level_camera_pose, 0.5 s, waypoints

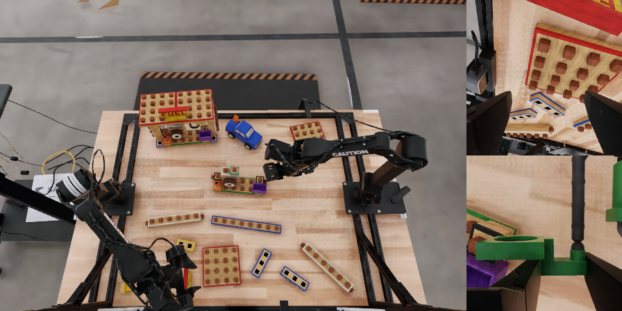R 166 979 372, -23 97 9, 95 20 26, 31. L -128 940 19, 57 82 0, -26 18 95, 55. Camera 1050, -1 91 42, 100 1 0
R541745343477597509595520526031 L468735255557582500474518595055

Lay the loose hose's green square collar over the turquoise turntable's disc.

R523722327459590485590542507014 L468735255557582499475518595055
